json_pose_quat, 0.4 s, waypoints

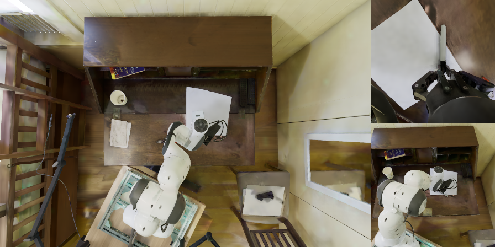R 530 -16 15, 0 0 -100, -98 18 0, 17. Camera 470 34 1458, 3 2 -100, 45 -89 0
{"arm": {"position": [0.530, -0.016, 0.015], "rotation": [0.000, -0.640, 0.768, 0.001], "gripper": 0.017}}

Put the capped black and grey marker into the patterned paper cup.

{"arm": {"position": [0.529, -0.008, 0.042], "gripper": 0.000}}
